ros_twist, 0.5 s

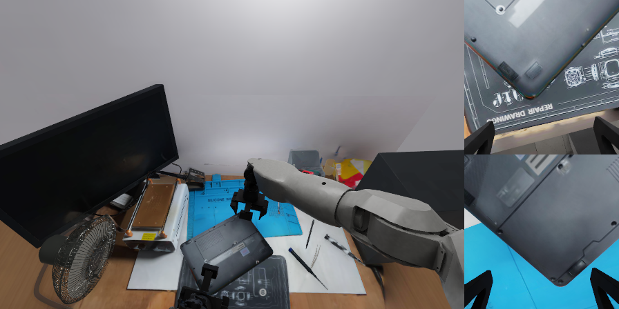R 620 -11 82, -22 6 -97, 24 97 0, 89. L 328 124 82, 38 -9 -92, -24 -97 0, 89. Base. Camera 157 61 875, 71 -1 -71, 0 -100 2

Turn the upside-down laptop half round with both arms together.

right_twist: {linear: {x: 0.000, y: 0.000, z: 0.000}, angular: {x: 0.00, y: 0.00, z: 0.00}}
right_gripper: {position: 0.089}
left_twist: {linear: {x: 0.000, y: 0.000, z: 0.000}, angular: {x: 0.00, y: 0.00, z: 0.00}}
left_gripper: {position: 0.089}
cmd_vel: {linear: {x: 0.046, y: 0.017}, angular: {z: -0.003}}
